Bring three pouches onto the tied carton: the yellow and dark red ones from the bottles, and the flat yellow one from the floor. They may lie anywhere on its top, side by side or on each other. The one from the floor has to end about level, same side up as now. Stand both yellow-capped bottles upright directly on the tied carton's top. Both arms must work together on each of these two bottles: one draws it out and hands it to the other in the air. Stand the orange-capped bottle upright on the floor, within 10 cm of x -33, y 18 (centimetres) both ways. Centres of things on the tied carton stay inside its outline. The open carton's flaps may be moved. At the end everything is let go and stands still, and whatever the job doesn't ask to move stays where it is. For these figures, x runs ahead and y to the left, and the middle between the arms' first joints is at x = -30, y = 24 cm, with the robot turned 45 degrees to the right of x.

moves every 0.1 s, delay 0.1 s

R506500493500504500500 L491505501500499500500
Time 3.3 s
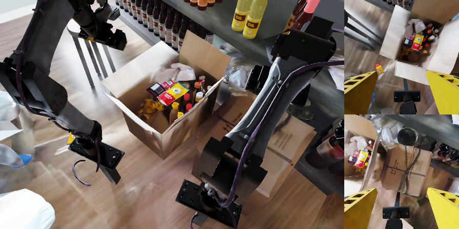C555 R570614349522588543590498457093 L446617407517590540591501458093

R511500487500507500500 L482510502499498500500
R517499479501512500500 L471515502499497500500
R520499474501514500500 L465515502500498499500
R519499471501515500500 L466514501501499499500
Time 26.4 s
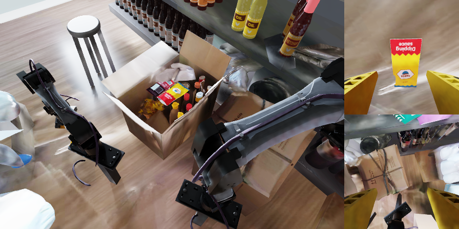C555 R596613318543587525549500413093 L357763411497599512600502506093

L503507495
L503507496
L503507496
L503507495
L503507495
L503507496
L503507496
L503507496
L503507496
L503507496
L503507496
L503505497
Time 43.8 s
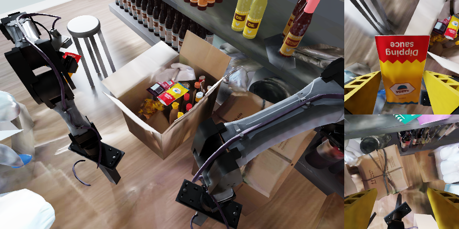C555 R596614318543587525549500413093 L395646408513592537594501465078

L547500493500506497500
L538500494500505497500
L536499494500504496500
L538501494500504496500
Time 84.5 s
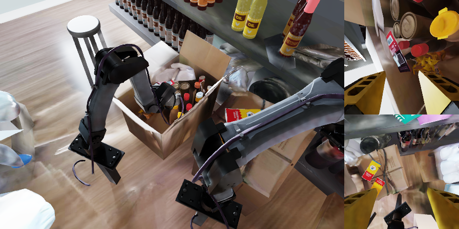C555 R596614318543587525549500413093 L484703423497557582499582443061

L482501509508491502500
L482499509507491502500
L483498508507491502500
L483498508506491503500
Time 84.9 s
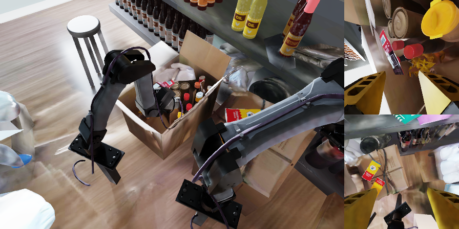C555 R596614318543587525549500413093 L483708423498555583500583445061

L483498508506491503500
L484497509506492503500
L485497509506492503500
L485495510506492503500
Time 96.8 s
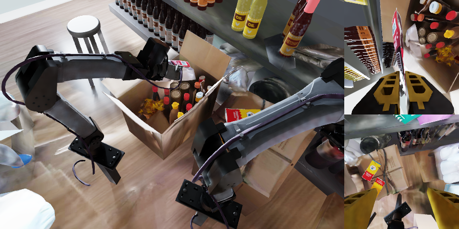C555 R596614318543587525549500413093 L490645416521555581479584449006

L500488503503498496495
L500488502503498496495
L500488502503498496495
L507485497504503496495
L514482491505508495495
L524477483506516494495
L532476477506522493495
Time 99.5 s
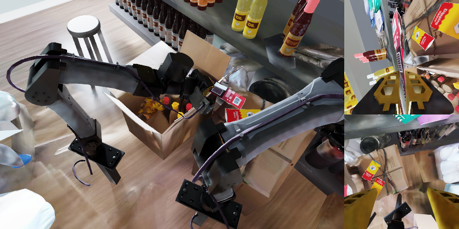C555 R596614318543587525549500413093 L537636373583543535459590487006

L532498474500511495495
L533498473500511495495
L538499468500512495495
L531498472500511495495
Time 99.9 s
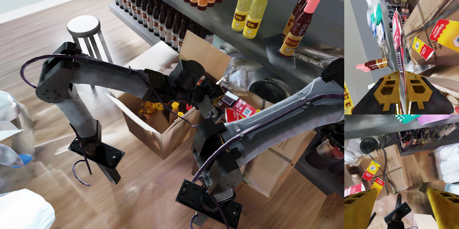C555 R596614318543587525549500413093 L546638365586543528458590491006

L530502472500511495495
L531505473500511495495
L537508469499512495495
L530506473499510496495
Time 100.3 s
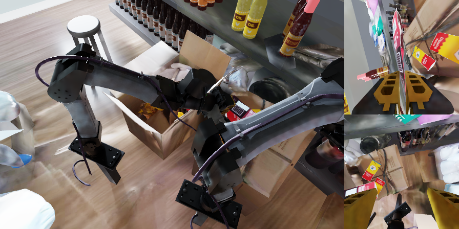C555 R596614318543587525549500413093 L552640358588542521458591494006

L528509473499510496495
L529511474499510495495
L533516471499510495495
L527514475499509496495
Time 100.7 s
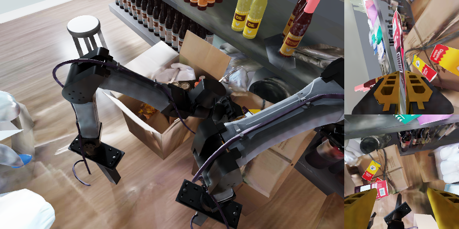C555 R596614318543587525549500413093 L561647349589543513457590497006

L524517476499508496495
L524519478500508495495
L528523476499508495495
L523520479499507496495
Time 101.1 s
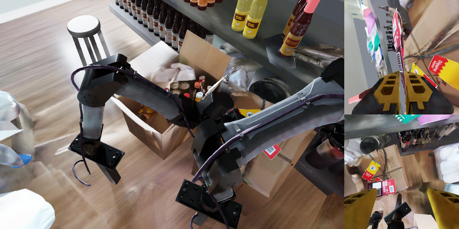C555 R596614318543587525549500413093 L567655343590543508457590500006

L521522480499507496495
L521523480499507495495
L524528479499507495495
L519524482499506496495
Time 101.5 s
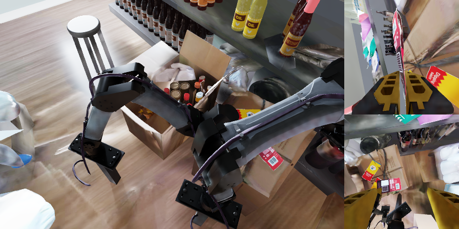C555 R596614318543587525549500413093 L572664338590544505456590501006

L514527484499506496495
L512525488499505495495
L512526489499505494495
L510526489499505496495
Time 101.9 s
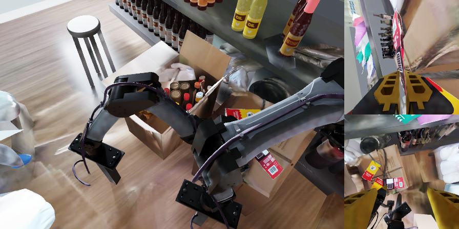C555 R596614318543587525549500413093 L575674335590544503456590503006

L509519489499505496495
L508513490499504495495
L508509492498504495495
L506509493498504495495
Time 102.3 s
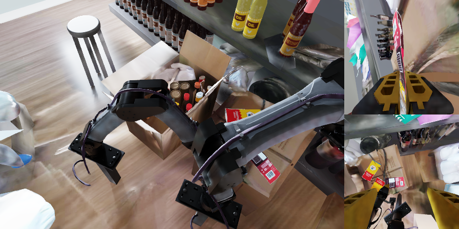C555 R596614318543587525549500413093 L576682334590544502456590503006

L505510493499503496495
L504511494499503497495
L503512494499503497495
L503513494499503497495
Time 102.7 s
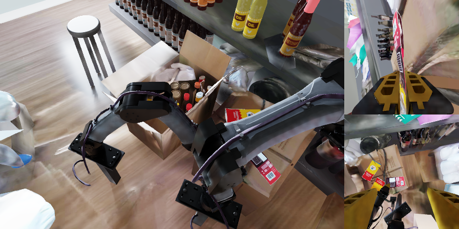C555 R596614318543587525549500413093 L577684334590543501457590503006

L503513494499503498495
L502512494499503499495
L501512494499503499495
L501511494499503500495
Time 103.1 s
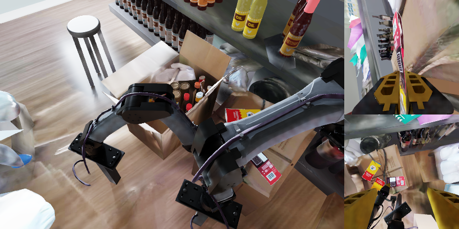C555 R596614318543587525549500413093 L577684334591541501459591503006

L500511494499503500495
L500511494499503500495
L500511494499503500495
L500511494499503500495
L500511494499503500495
L500511494499503500495
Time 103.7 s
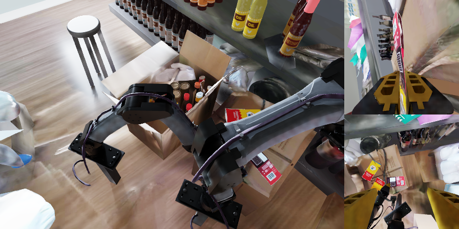C555 R596614318543587525549500413093 L578685334591540501459591503006

L500510494499503501495
L499509495499503502495
L498508496499502502495
L497508496499502502495
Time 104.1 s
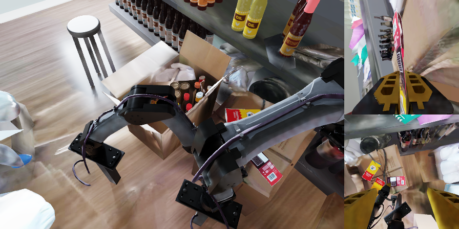C555 R596614318543587525549500413093 L578685334592539501461592503006

L497508496499502502495
L497507496500502503495
L497508496500502503495
L497507496500502503495
L497507496500502503495
L497507496500502503495
L497507496500502503495
L497507496500502503495
L497507497500502503495
L497507497500502503495
L497507497500502503495
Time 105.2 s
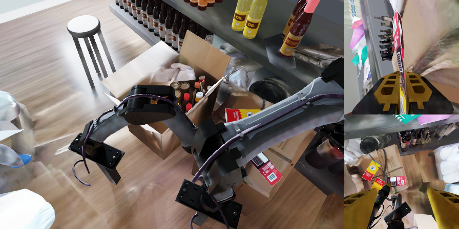C555 R596614318543587525549500413093 L578685334592539500461592503006

L497507497500502503495
L497507498
L497507498
L497507498
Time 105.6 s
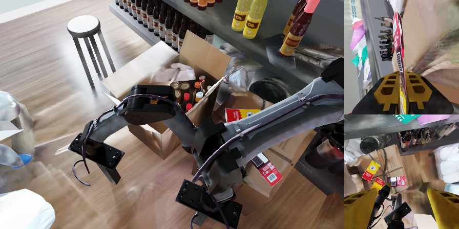C555 R596614318543587525549500413093 L578685333592539499461592503006

L497507498
L497507499
L497507499
L497507499500500502525
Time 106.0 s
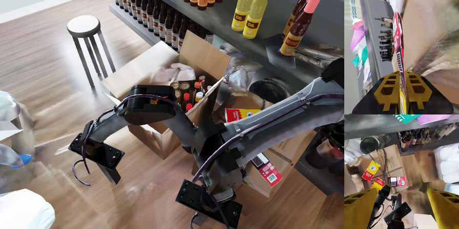C555 R596614318543587525549500413093 L578685333592539499461592503006

L497507499500500502525
L497507500500500502519
L496510501500499504500
L495511501500499504500
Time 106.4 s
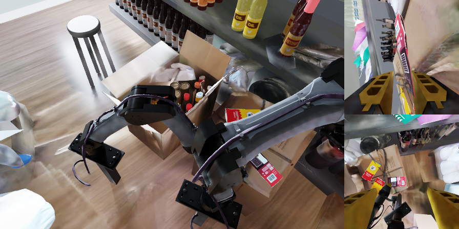C555 R596614318543587525549500413093 L579684332593537498463593504030

L495511502500499504500
L496510502500499504500
L484505502500499504500
L473499503500499504500
L463490503500499504500
L458483505500498505500
L471459507500497503500
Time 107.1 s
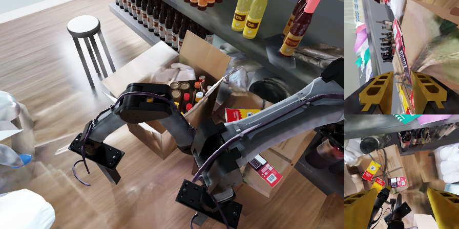C555 R596614318543587525549500413093 L572684331592539496461592504030

L486435507
L493415511497495499514
L491410516495492500514
L482429527490487505508
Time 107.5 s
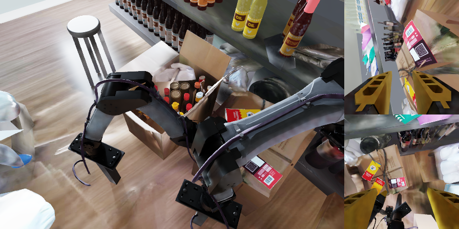C555 R596614318543587525549500413093 L568668332592540496460592504040

L471451537486482510500
L463476546483479514500
L462486550482476515500
L470491539486480512500
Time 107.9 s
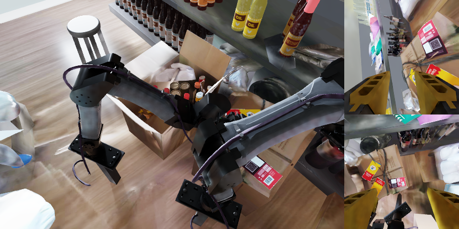C555 R596614318543587525549500413093 L563651338590544501456589489044

L469488538486480510500
L468483540486479509500
L472481537488481507500
L471476539488480506500
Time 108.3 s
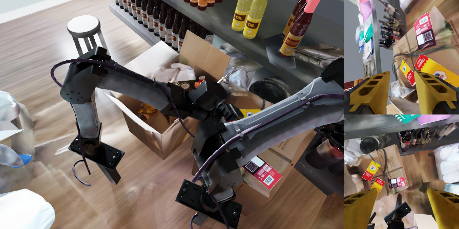C555 R596614318543587525549500413093 L555650347583555506449580470044

L468476538486479507500
L470482533488482506500
L467482535487480506500
L464483534485479506500
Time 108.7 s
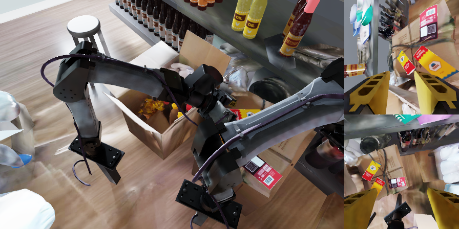C555 R596614318543587525549500413093 L550646356578561512450573454044

L470485527488483505500
L468484529487481504500
L465485530485480504500
L461487535482477503500
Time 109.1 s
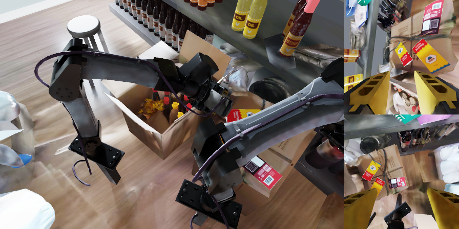C555 R596614318543587525549500413093 L543644364572567516454564438044

L458486537482475502500
L459489533481474501500
L460491529481475500500
L461494527482474499500
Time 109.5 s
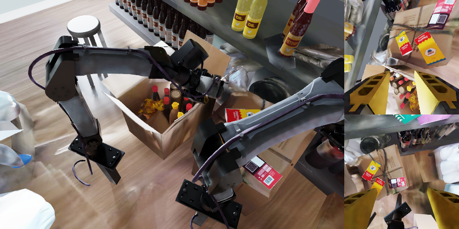C555 R596614318543587525549500413093 L534643375566572520468551420044

L461496527482474499500
L460501525482473498500
L459508524482473498500
L458516522482473499500
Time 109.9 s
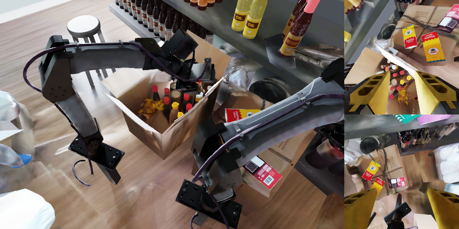C555 R596614318543587525549500413093 L526642384563574523490537408044

L459520521482473498500
L461525520483474497500
L463529519485475496500
L472521516489480495500
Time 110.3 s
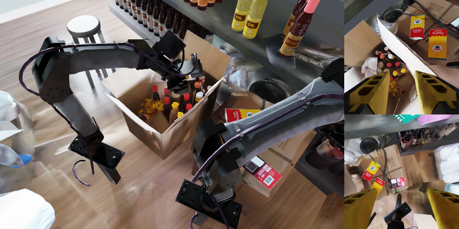C555 R596614318543587525549500413093 L515651391557579524512521403044

L478522513492483494500
L482524511495486493500
L482531511495486493500
L485522510497488494500
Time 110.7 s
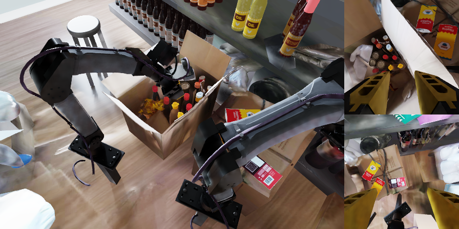C555 R596614318543587525549500413093 L508662393554581523527510404044

L490522510499490494500
L492527509500492494500
L490539507499493495500
L490534507499493497500
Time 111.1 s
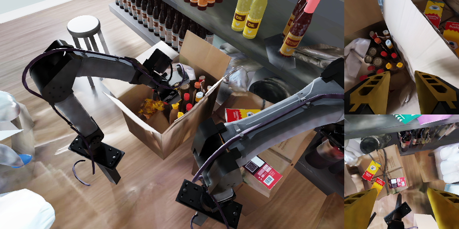C555 R596614318543587525549500413093 L506671394556579525533506406044

L491534507500493496500
L493532508501494495500
L490540508501493495500
L491532507500494497500
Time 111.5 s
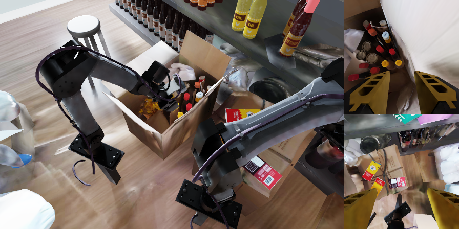C555 R596614318543587525549500413093 L504684394557579524535503406044

L494530508501494496500
L497529510502494495500
L495538510502494495500
L493532507501494497500
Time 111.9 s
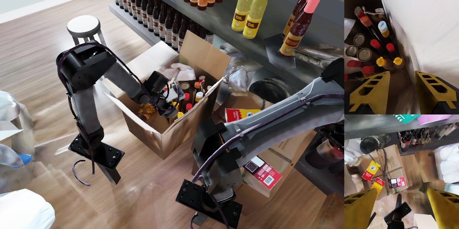C555 R596614318543587525549500413093 L503696394557578524537502407044

L498528510502494496500
L504523512503495495500
L504527512502495496500
L503526509502496498500
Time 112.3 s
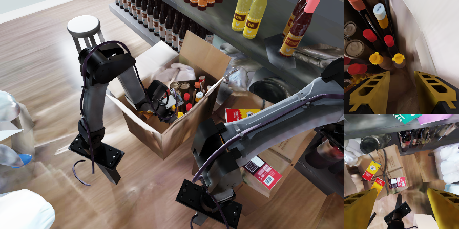C555 R596614318543587525549500413093 L503707396558577525540501408044

L504517508502496498500
L507507511503496497500
L506504512503496497500
L504506509503497498500
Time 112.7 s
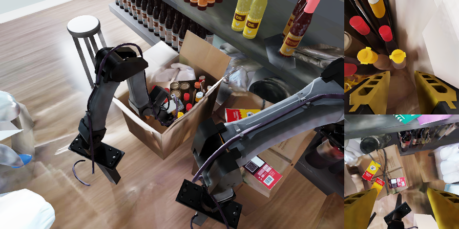C555 R596614318543587525549500413093 L504715396558577525540500408044

L502507506502497499500
L501507505501497499500
L501507505501497499500
L501507504501497499500
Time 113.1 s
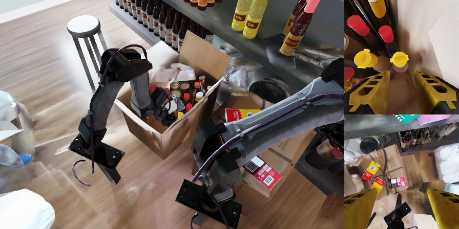C555 R596614318543587525549500413093 L506718398559576527541501409044

L501507503
L500504502
L499501502
hold
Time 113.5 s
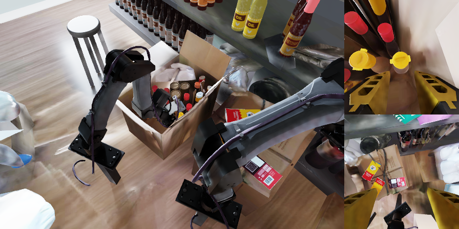C555 R596614318543587525549500413093 L506720398559576528541501409044

hold
hold
hold
hold
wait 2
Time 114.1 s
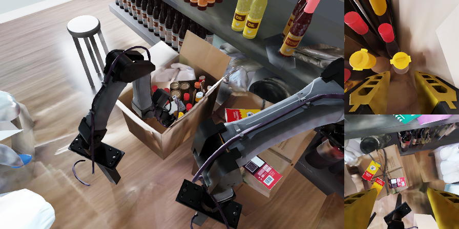C555 R596614318543587525549500413093 L506720399559576528542501409044

L498500500
L498501499
L497501499
L497501499
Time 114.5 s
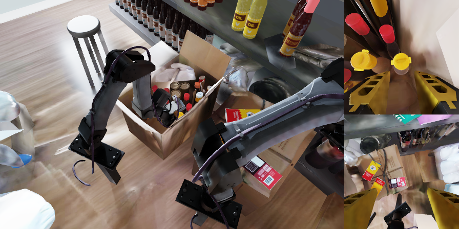C555 R596614318543587525549500413093 L507720399559575529543501410044

L497501499
L497501499
L497501499
L497501499
L497501499
L497502499
L498501499
hold
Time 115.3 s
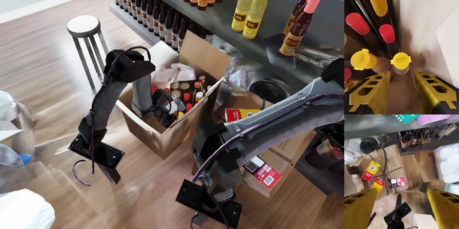C555 R596614318543587525549500413093 L506720399559575529543501410044

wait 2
L499501501500506501500
L499502503500511501500
L500503504499516501500
L501503504499520501500
L504506503498517500500
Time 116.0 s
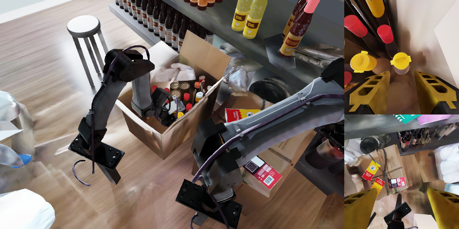C555 R596614318543587525549500413093 L507719400561575525536502407044

L505510498498514501500
L507515495497510501500
L507518496496506502500
L510518498497504501500
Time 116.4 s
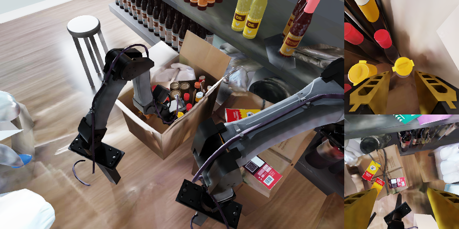C555 R596614318543587525549500413093 L508721401563575520526503404044

L511517500497504500500
L512516500497503500500
L513515502498502500500
L510509501
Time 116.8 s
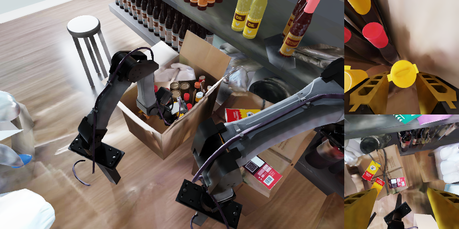C555 R596614318543587525549500413093 L511726402562576518525502403044

L508506499498502499500
L506503496498503499460
L506503496498503499460
L505503498498502499470
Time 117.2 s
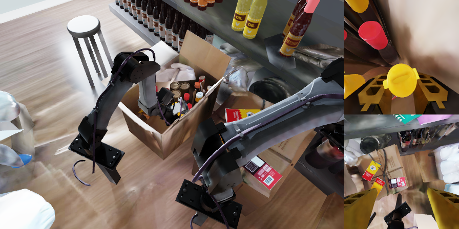C555 R596614318543587525549500413093 L512727402563576518525502403030

L505503498499502500471
L504503498499503500471
R493501505502496498500 L504489499
R486502511505493496500 L504475499
R478503516508489493500 L504461498
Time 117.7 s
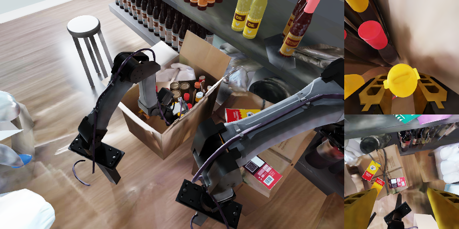C555 R595614318543587525550500413093 L512727402562576518525501403030

R473499522511485490500 L504447499
R476496524511485489500 L509440504502503496490
R479495525511485489500 L514432510505503492490
R482497526511485490500 L514429511506503491490
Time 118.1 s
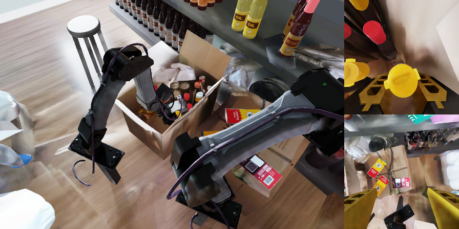C555 R586616322545582536559503419093 L508720398556582513526497404030

R481498526511485490500 L511428509506503491490
R486497521510488491500 L509442507504503493490
R485495521510487491500 L506445505503503494490
R485495521511487491500 L503444503502503495490
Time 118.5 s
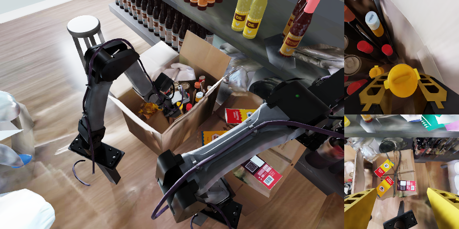C555 R580617327545576547568505427093 L509705400559579515526500403029

R480497524511485490500 L503436504503503494490
R484496520510488491500 L507440507504503492490
R483494521510488491500 L510436510505502491490
R483494522511488491500 L510434510505502492490
